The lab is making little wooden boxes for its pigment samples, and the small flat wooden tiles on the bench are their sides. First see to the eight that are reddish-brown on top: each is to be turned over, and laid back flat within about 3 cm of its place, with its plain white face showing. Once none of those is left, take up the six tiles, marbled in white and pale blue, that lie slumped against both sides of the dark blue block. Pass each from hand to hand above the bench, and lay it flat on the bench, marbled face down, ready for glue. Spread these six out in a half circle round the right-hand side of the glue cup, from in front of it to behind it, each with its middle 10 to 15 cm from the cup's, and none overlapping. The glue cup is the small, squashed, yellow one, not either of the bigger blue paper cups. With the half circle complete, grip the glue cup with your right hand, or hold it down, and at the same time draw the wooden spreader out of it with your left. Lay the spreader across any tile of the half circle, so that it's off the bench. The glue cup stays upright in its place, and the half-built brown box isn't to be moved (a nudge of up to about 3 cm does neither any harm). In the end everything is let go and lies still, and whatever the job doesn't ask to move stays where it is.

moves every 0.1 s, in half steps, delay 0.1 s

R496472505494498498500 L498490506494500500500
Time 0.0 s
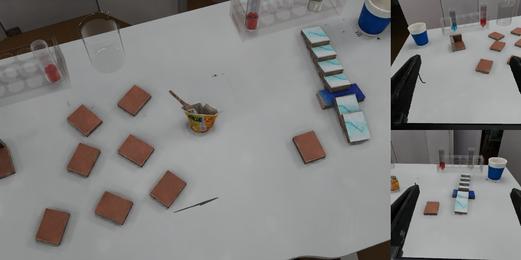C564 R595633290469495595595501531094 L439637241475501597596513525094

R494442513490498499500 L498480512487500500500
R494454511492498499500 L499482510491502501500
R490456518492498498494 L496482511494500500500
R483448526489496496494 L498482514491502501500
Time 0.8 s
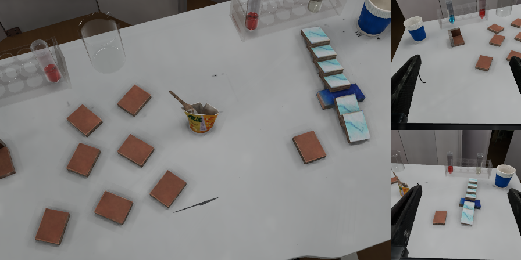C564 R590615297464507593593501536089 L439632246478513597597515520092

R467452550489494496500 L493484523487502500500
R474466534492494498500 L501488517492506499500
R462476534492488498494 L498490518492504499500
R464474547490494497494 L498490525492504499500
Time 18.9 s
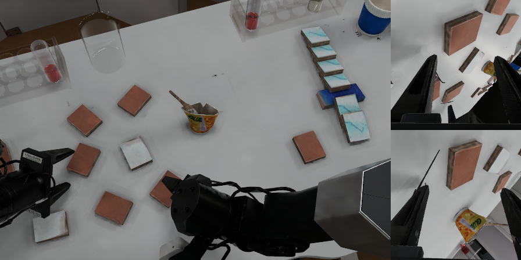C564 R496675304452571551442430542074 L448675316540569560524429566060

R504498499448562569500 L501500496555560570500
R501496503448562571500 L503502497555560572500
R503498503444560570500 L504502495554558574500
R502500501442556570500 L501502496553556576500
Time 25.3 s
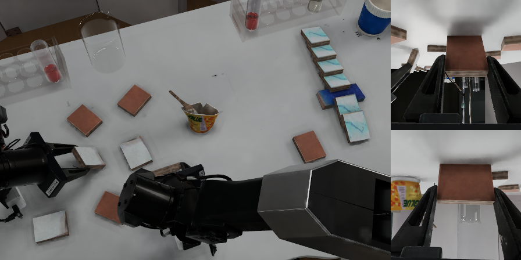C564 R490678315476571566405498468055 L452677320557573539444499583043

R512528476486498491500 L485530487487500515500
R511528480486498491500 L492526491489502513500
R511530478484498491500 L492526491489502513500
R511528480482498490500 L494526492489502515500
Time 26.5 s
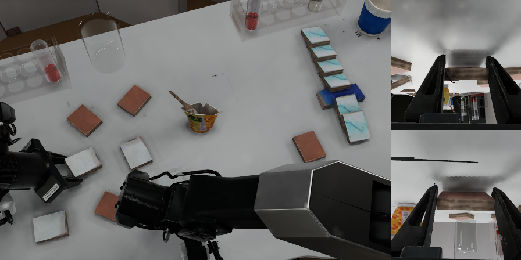C564 R492682307481585549406499466055 L448684318544584531443500582043

R504514499 L501504496
R504514499 L501502496
R504512501
R504508501
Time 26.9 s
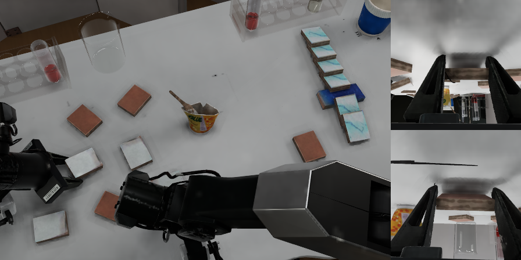C564 R492683306482586548406499466055 L448684317544585530444500583043

R503506503
hold
hold
hold
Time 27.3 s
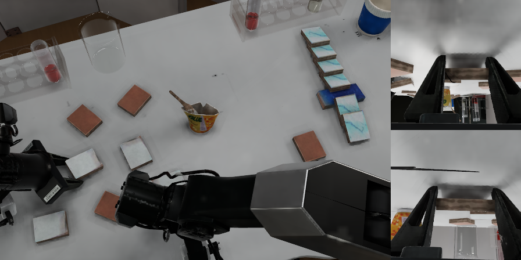C564 R492684307483587547406500466055 L448684317544585530444500583043

hold
hold
R500496500502500501518 L499500502500500500519
R500496500502500501518 L499500502500498500519
R498496499499500502510 L499498504502498501511
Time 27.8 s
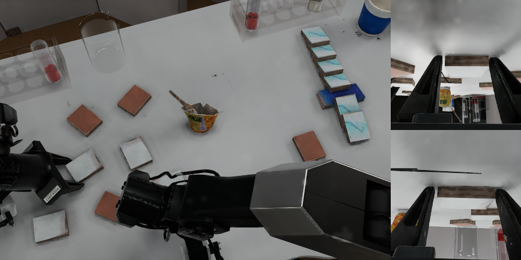C564 R493685307483587547406500466071 L448685317544585529444501583059

R496496499
R498496499
R498496499
R493472496500502506500 L499470510506508502500
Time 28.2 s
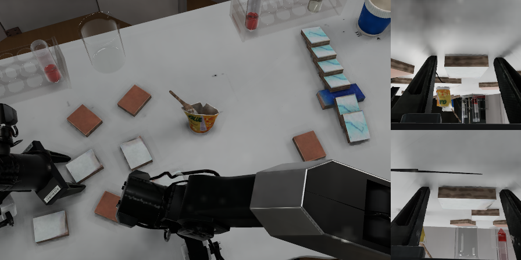C564 R493685307483587547406500466072 L448685317544585530443500582060

R487448494500504513500 L498442518511514504500
R468422483498508525500 L492418550519522506500
R451412476495512534500 L487408574525530508500
R443438467495510536500 L486446584525530508510
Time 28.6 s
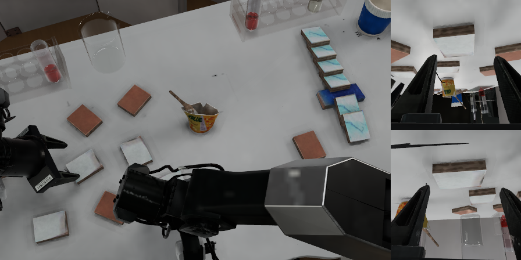C564 R490675306477585547404490473072 L447674322544585530455492589060

R447466468495508530500 L487490572521524507510
R457486471495504523500 L489516555513518504505
R465504478495504522493 L492524537511518504506
R473514481495506522493 L493522527515518505506
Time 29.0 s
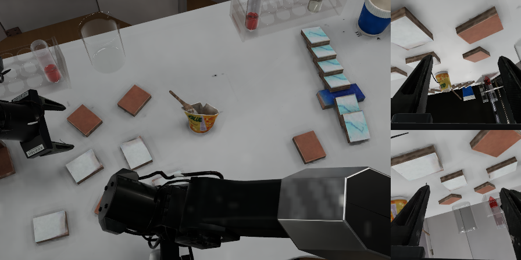C564 R480668301462580546408467481069 L446672336545583534474477594072

R483520482495504515500 L494522519513514504500
R484514484496502513500 L495516515510512503500
R491508489498502508500 L496512507504508501500
R494510492496502507500 L497504503513516504500
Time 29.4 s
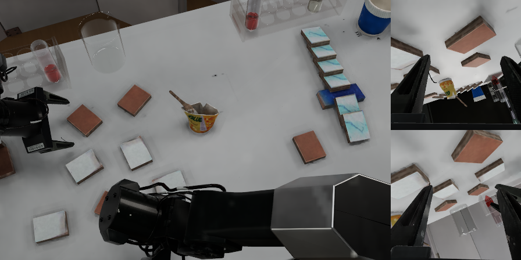C564 R477671299456577546411458485066 L445676338545582535483470594075

R492512491494502511500 L497498501526530510500
R492516491493502515500 L497496501530534512500
R494516492495504515500 L497492501528532511500
R496512494496504513500 L497494501526530510500
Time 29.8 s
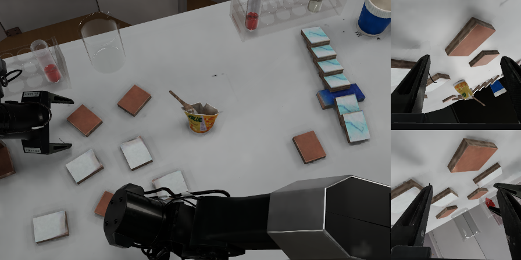C564 R476674298451575544414451489066 L445676339547580538504455589075

R496504494473530533500 L498494499546550521500
R497498495449558555500 L497494501564572531500
R501496498441566561500 L497494497568574537500
R502498501439566560500 L494496498571570540500
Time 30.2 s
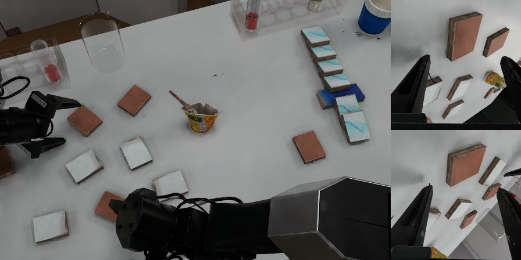C564 R475675296442570541434430528066 L446676339550574545548433556075

R502498501435562559500 L497496497572568544500
R503498499433560558500 L496496499571566546500
R502498501429558557500 L498496499573564549500
R502498501427556556500 L496496499575562549500
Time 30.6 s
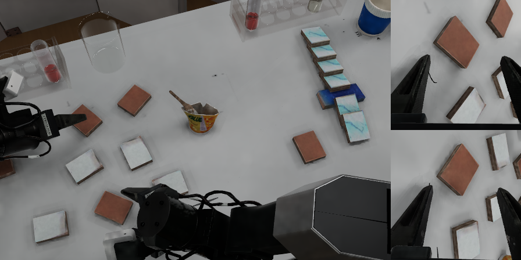C564 R474674296431562538492442581066 L445676339553564555582445485075

R501500503423554555500 L497498497573560553500
R502502501422550555500 L496498499575556556500
R502504501455526530500 L499496497543530531500
R504508499490504505500 L497498497511506506500
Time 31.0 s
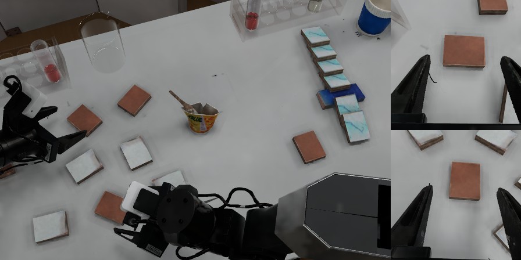C564 R474673296422553534538497592066 L445676339555554563576497435075

L496496499
L496494501
L497494501
L497494501
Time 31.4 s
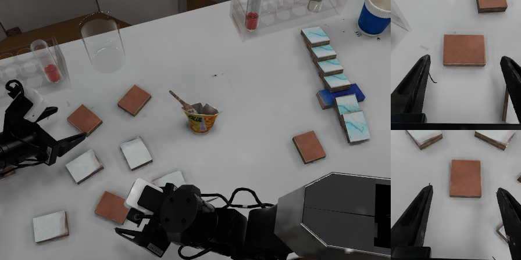C564 R475674296422553533539500592066 L445676339555554563576499434075

L497496501
hold
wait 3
R487518506500500500494 L508516509
R477536514500502500494 L517534518
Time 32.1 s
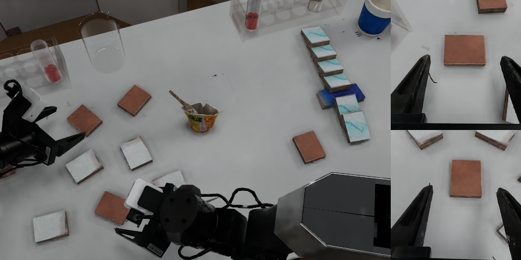C564 R474674296422553533539500592064 L445675339556553564576500434075

R478546516501502498495 L520544515
R483540513 L520548509
R489526509 L511536506
R492520506 L507530504
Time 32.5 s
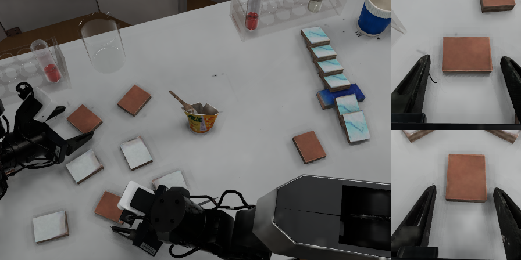C564 R471682298423554533539500592059 L447681342556552564575500434075

R494510504499500502460 L506520502498498499460
R497502503499500502460 L504512499498498499460
R499498504500500500460 L504506499498500499460
R499500502500500500460 L503506499497500501460
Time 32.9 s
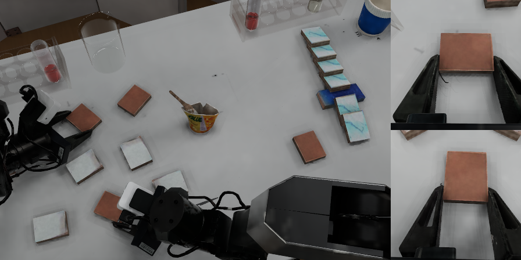C564 R470684299422553533539500592042 L448683343556552565576500435055

R499498502500502500460 L503506499497500501460
R499498502500502500460 L503506497497500501460
R494482500492496499490 L506492502492494493490
R488466498483492501490 L508476509486488485490
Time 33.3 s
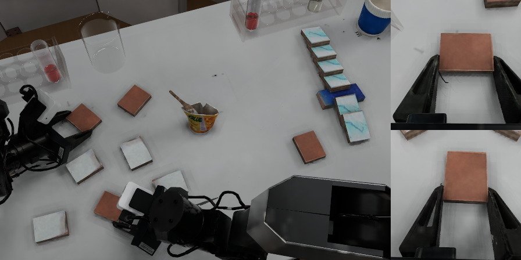C564 R470684299422554532538501592042 L448683343556552565576499435055

R475450500475490500490 L514462521481482479490
R461436504472488502490 L520454536482480477490
R462444507479492501490 L519458533488486484490
R474462508487496502490 L514474523495494490490
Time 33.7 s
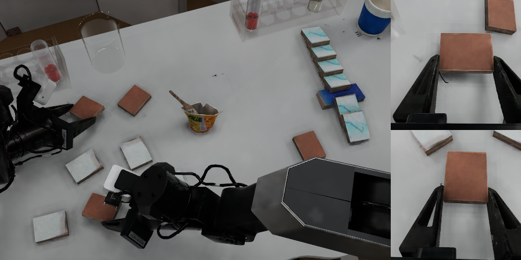C564 R466677298421560516531516594042 L450678347555554564582479447055

R483480501489496501490 L506486514494494492490
R487484502492498499490 L504490514494494492490
R487488502492498499490 L506494513494494492490
R487488502492498499490 L506494513496494494490
